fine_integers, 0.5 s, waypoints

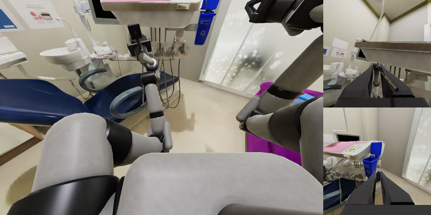R 533 -249 1040, 97 25 8, 25 -97 0, 11. L 618 177 958, 76 27 59, 21 -96 17, 17. Base. Camera 65 59 1017, 70 -1 -72, -1 -100 0
53277,-24930,103960,-19989,-2507,-21659,1096,61763,17742,95790,-13174,-3756,-26936,1742,0,0,0

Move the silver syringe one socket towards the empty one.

53334,-24942,103931,-19982,-2507,-21659,1214,64263,17729,92290,-13356,-3906,-26660,0,0,0,-14
